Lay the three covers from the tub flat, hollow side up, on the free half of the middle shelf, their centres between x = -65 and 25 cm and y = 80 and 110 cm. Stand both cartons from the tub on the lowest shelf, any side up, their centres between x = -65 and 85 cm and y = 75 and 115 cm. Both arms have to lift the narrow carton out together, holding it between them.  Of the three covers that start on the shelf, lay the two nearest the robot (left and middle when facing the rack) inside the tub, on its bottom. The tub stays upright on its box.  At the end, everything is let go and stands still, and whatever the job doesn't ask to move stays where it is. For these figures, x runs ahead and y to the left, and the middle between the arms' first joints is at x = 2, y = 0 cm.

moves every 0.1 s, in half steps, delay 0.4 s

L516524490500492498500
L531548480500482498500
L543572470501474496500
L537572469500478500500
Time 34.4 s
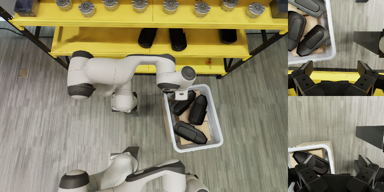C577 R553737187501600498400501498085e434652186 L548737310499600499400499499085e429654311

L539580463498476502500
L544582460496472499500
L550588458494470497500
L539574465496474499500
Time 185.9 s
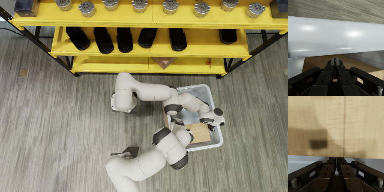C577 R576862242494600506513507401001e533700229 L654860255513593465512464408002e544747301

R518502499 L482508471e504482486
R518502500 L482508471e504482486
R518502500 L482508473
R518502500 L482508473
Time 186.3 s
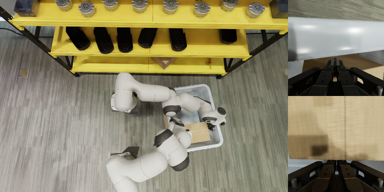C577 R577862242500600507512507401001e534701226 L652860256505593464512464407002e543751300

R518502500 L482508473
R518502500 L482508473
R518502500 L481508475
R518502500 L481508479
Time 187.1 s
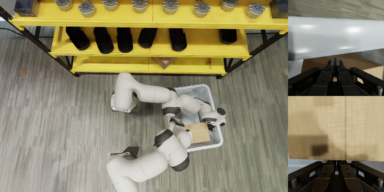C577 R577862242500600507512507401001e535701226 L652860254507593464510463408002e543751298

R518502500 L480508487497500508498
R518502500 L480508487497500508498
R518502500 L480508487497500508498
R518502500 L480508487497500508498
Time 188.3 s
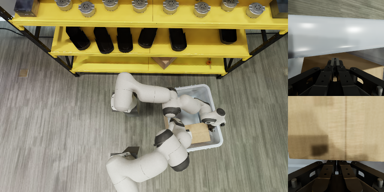C577 R577862242499600507512507401001e534701226 L652859254508593464510464407002e544748299

R513326534503500490499 L443374516493502519498
R507320535503500490499 L437372518491502521498
R507358523503502492499e424394477 L437406505491504519498
R506348529503500492499e415390470 L436390509489504521498
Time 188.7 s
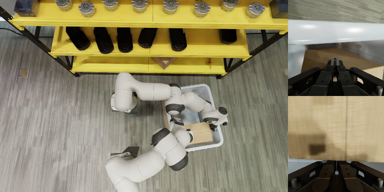C577 R578853243500600506515506401001e530694228 L653847256509593464511463408002e547733302

R507340535503498490499 L437378518487502520498
R511326540503496490499 L439360530485500522498e467374546
R511356536503500490499 L441388518487502520498e471398534
R510354544506498489499 L439384530485502520498
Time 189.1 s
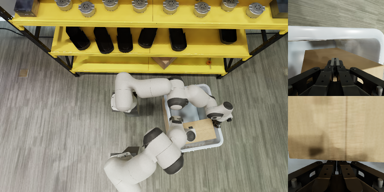C577 R577835247502600506517506402001e519679228 L652831262507593464513463408002e547716307

R510354548506496489499 L438382538485502520498
R514350557506492487499 L436378554481500520498
R517342567508490487499 L436368568479498519498
R514344571508488487499 L431366575475496519498
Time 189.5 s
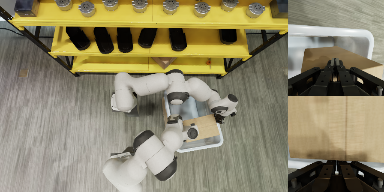C577 R577818252504600507521505402001e509667225 L651815269505592460518460410002e544703313

R509352568508484487499 L425368578473494517498
R498368560508480487499 L420376580472490514498
R488380555508478489499 L418384584474488513498
R487408539507484491499 L423410558478490511498
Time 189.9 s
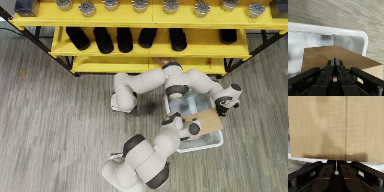C577 R578800260508599508529505404001e499659220 L650799282504589455524456414002e540692319

R489432523507490493499 L431434529483496510498
R490452511505494495499 L443454500487500508498
R492464503503496496499 L452466481487504506498
R492468503 L459470476489506507498
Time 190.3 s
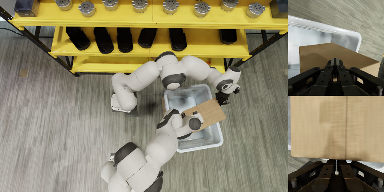C577 R577784269512599512541506409001e492653213 L645784300507584447534448422002e532682329

R493468505505498497499 L461470478489506507498
R493464507505498497499 L462468483489506505498
R493464507505496495499 L464466485489506505498
R493464507505496495499 L464466485489506505498
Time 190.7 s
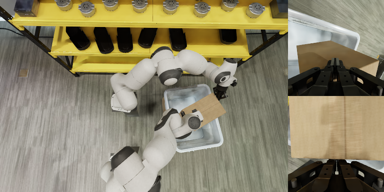C577 R576780271513598513546506411001e490652210 L641779307509583444539446426002e527677332

R493466505505498497499 L466468481489506505498
R494468503505498497499 L467470475491508505498
R494472501 L470470472491510505498
R496472501 L472472470491510505498
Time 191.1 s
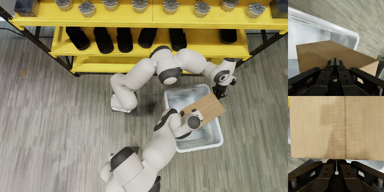C577 R575779272513598513547505412001e489651210 L640778309509582443540445427002e526676333

R496474501 L472472470491510505498
R496472501 L472472472491510505498
R496472501 L472472472491510505498
R496472501 L472472472491510505498
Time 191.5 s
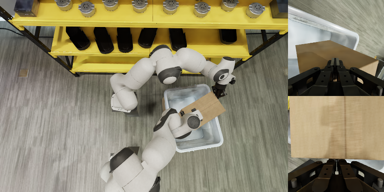C577 R575778272513598513548505412001e489651209 L639778310510581443541444428002e526675333

R496472501 L472472472491510505498
R495472503 L472472472491510505498
R495472503 L472472472491510505498
R495472503 L474472472491510505498
R495472503 L474472472491510505498
R496472501 L474472472491510505498
R500500500500500500499 L500500500500500500498
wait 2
L501494496
L501488492
L501488492
L501488492
L501488494
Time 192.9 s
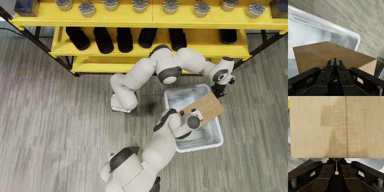C577 R575778272513598513548505413001e489651209 L639779311510582444542445428002e526675333

L501492496
L498494500
hold
hold
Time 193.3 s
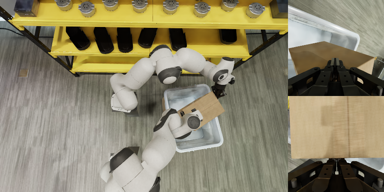C577 R575778272513598513548505413001e489651209 L639779310511582443542444428002e526675333

L498504502
L498504500
L498504500
hold
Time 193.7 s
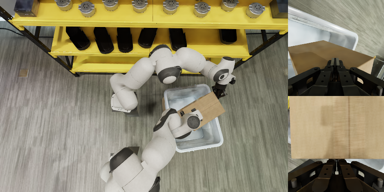C577 R575778272513598513549505413001e489651209 L640777310510581442541444428002e525675334

R509484509504502499499 L484484482495506503498
R518468519506502499499 L470466466491512505498
R511462524506492497499 L451462487487502504498
R508456527507482495499 L431466515486492502498
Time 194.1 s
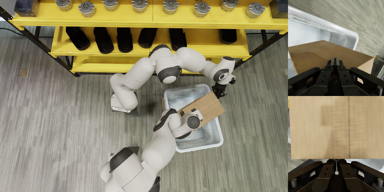C577 R575778272513598513549505413001e489651209 L639777310510581442541444428002e525675334

R504454527507478493499 L420472523486488502498
R498454528509474493499 L403478531482482501498
R496452530509472493499 L393480530482478500498
R492452531509468493499 L385484528482474498498
